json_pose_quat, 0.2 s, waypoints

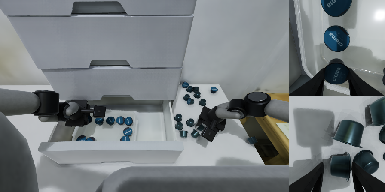R 414 -205 25, 12 20 -97, 50 83 23, 41. L 421 306 80, 34 -6 -94, -94 0 -34, 35. Base. Camera 64 61 589, 70 0 -72, 0 -100 0
{"right": {"position": [0.414, -0.205, 0.025], "rotation": [0.032, 0.268, 0.956, 0.112], "gripper": 0.041}, "left": {"position": [0.421, 0.306, 0.080], "rotation": [0.100, -0.692, 0.700, -0.145], "gripper": 0.035}, "base": [0.000, 0.000, 0.000]}

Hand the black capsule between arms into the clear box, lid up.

{"right": {"gripper": 0.037}, "left": {"position": [0.423, 0.305, 0.077], "rotation": [0.099, -0.691, 0.701, -0.146], "gripper": 0.032}}
